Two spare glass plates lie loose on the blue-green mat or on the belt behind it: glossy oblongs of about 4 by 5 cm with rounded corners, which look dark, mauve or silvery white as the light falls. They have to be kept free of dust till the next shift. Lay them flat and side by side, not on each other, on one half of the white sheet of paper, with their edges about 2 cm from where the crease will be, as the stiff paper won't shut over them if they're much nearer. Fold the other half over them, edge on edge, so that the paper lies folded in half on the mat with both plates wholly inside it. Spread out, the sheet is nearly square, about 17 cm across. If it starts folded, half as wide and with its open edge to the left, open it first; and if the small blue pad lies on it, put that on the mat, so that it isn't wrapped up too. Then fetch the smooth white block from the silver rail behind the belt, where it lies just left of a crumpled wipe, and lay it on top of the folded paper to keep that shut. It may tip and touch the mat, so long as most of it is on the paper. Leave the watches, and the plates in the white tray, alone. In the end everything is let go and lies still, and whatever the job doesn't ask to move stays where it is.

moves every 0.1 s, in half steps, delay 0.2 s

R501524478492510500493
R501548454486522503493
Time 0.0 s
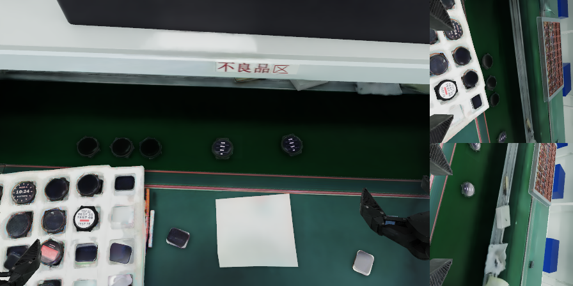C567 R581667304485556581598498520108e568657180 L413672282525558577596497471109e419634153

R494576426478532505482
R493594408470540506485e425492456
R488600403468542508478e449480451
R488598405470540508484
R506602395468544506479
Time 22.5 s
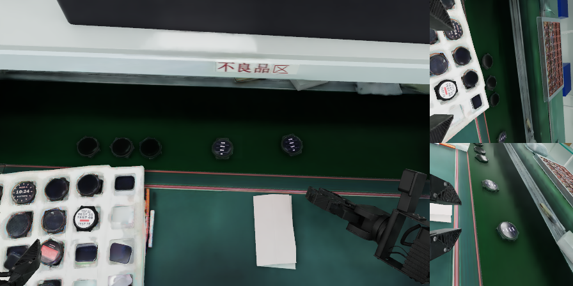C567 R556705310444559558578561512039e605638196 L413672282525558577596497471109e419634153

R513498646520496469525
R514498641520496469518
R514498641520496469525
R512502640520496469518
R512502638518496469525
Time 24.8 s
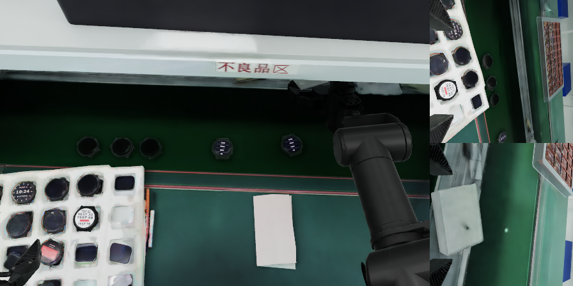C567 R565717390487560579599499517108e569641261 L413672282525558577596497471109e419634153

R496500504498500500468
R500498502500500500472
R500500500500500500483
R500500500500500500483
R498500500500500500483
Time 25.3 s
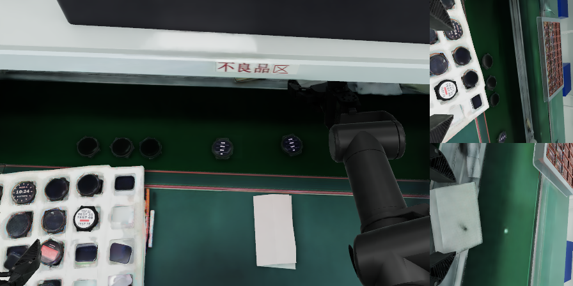C567 R564719392487560579599500517094e565638264 L413672282525558577596497471109e419634153

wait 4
R495476484500498502490
R492452466500494502490
R486438427502482500490e602554392
R478442395504474502490
R473464375504466502490
R472486367502458502490
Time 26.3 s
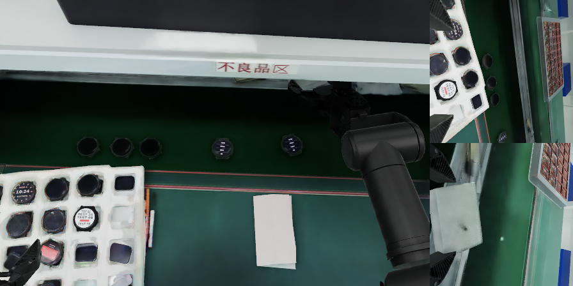C567 R561709382479559578597501525094e578644251 L413672282525558577596497471109e419634153

R472504363502454502490
R474508365504454502490
R474514363502452502490
R474516363500452502490e542478429
R474514365502452502490e532480438
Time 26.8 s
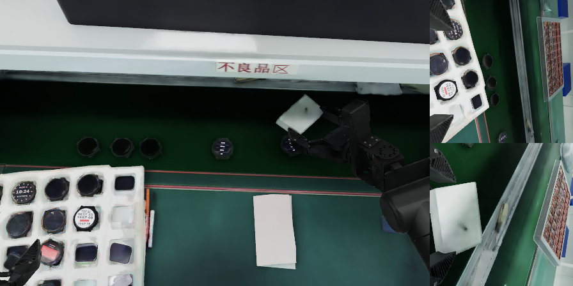C567 R552704350448555566579502561094e599643226 L413672282525558577596497471109e419634153

R474510367502454504490
R478512367502454502490
R474512367502452502490
R474514367502452504490
R476512371502454502490
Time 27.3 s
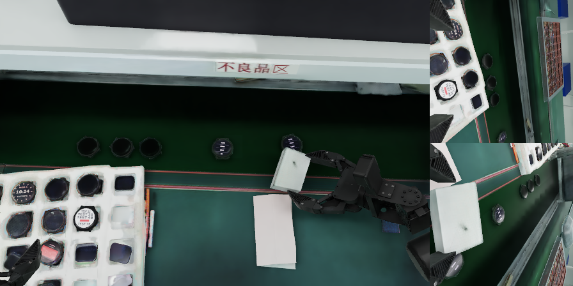C567 R543706315423551538545501589094e608637213 L413672282525558577596497471109e419634153

R482512401500466500490
R488508429500476502490e497506482
R494504462500488502490e493510486
R500502492
hold
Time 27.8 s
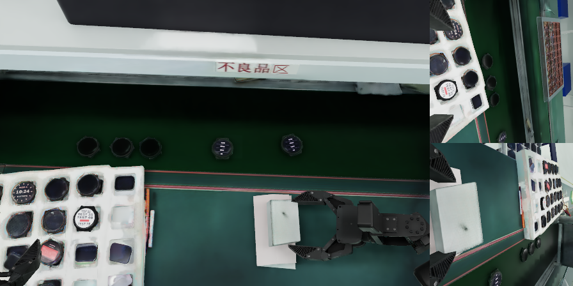C567 R538708290413548513514500599094e609635208 L413672282525558577596497471109e419634153

hold
hold
R502512502
R502526502
R498526500
R498520500
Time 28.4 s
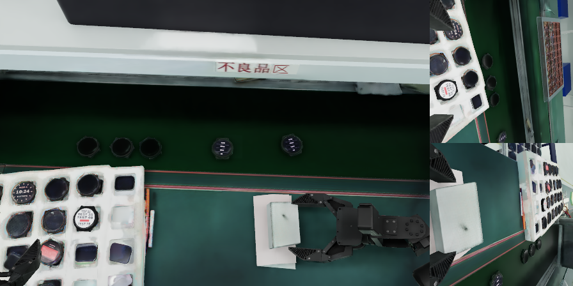C567 R538710290413548512514500599094e608636208 L413672282525558577596497471109e419634153

R500510500500498500514
R500504500500498500511
R498500502500500500509
hold
hold
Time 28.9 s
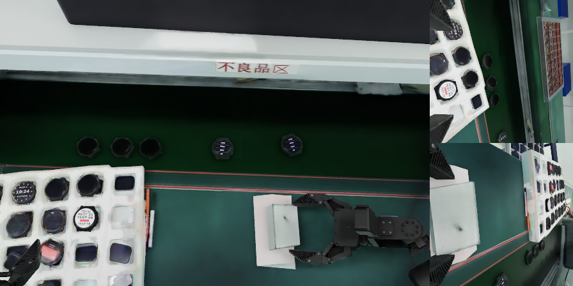C567 R538713290413548512514500599102e606639209 L413672282525558577596497471109e419634153

hold
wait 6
R518482497
R536464496
R562448492
R571438488
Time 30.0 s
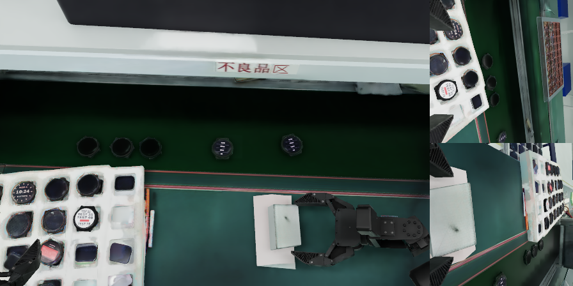C567 R540711289413548512514500599105e608637208 L413672282525558577596497471109e419634153

R565448488
R551462489
R526482492
R510496495
hold
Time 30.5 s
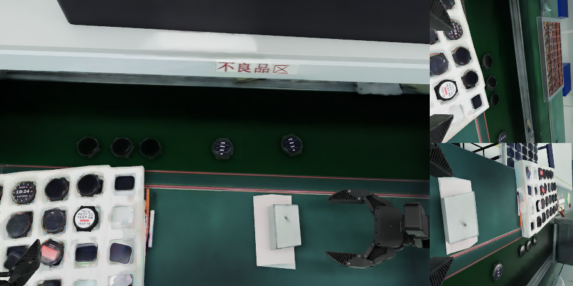C567 R553698288413548512514500599105e615625206 L413672282525558577596497471109e419634153

hold
hold
hold
hold
hold
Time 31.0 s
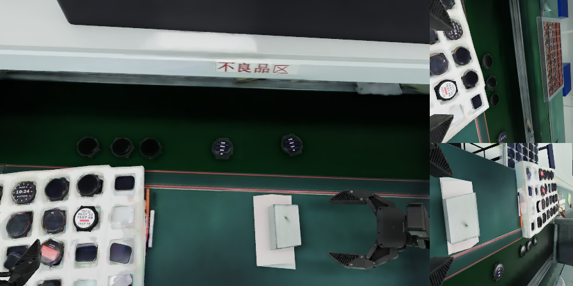C567 R554698287413548512514500599105e616624206 L413672282525558577596497471109e419634153

hold
hold
hold
hold
hold
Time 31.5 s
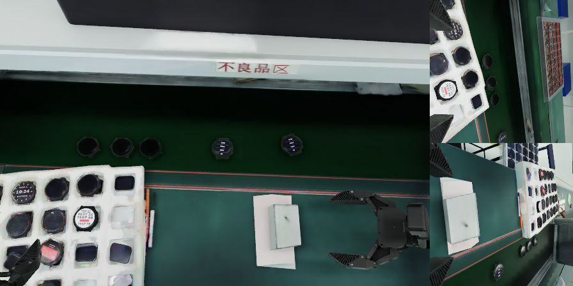C567 R554698287413548512514500599105e616624206 L413672282525558577596497471109e419634153

hold
hold
hold
hold
hold
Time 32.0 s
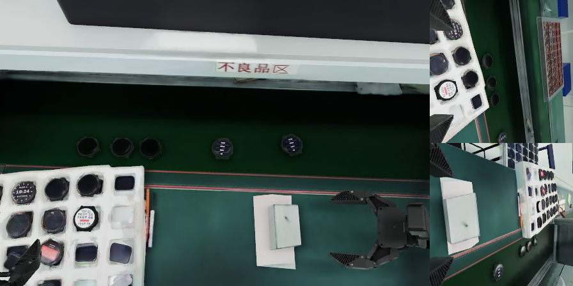C567 R554698287413548512514500599105e616624206 L413672282525558577596497471109e419634153

done
